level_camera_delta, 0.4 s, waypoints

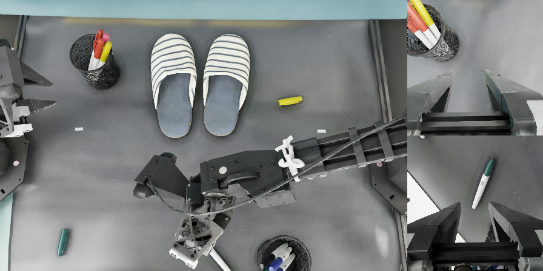R -4 673 10, -8 94 -32, 50 32 81, 32. L -300 633 270, 55 78 31, 26 19 -95, 32. Camera 784, -1 96 28, 100 1 0

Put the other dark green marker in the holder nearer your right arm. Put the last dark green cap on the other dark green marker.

R500500500500500500501 L500501430504550517501
